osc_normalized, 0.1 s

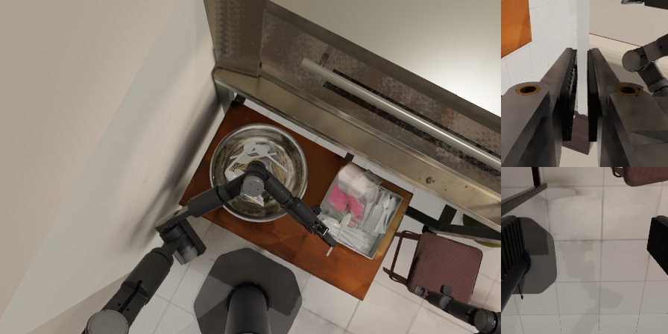R 451 -420 120, -4 0 -100, -1 -100 0, 74. L 463 -44 230, -24 -90 -36, 9 -39 92, 6. Camera 453 240 1517, 8 3 -100, 46 -89 1

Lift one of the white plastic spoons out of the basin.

[0.000, 0.000, 0.000, 0.000, 0.000, 0.000, -0.98, 0.010, -0.041, 0.025, -0.072, -0.048, -0.001, 0.87]
